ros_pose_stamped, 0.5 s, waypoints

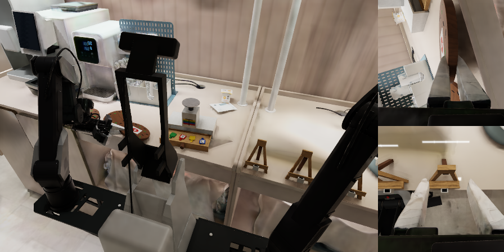R 334 -551 152, 45 -3 -89, -6 -100 0, 51. L 333 318 55, 63 -60 -49, -36 33 -87, 13. Camera -317 -201 652, 76 26 -59, 32 -95 0
right_pose: {position: {x: 0.3341, y: -0.5505, z: 0.1515}, orientation: {x: 0.972, y: -0.030, z: 0.234, w: 0.007}}
right_gripper: {position: 0.0515}
left_pose: {position: {x: 0.3334, y: 0.3178, z: 0.0546}, orientation: {x: -0.344, y: 0.793, z: -0.463, w: 0.198}}
left_gripper: {position: 0.0134}

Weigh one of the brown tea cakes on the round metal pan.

right_pose: {position: {x: 0.3339, y: -0.5504, z: 0.1488}, orientation: {x: 0.972, y: -0.032, z: 0.233, w: 0.005}}
left_pose: {position: {x: 0.3564, y: 0.2865, z: 0.1319}, orientation: {x: -0.311, y: 0.790, z: -0.494, w: 0.184}}
left_gripper: {position: 0.0000}
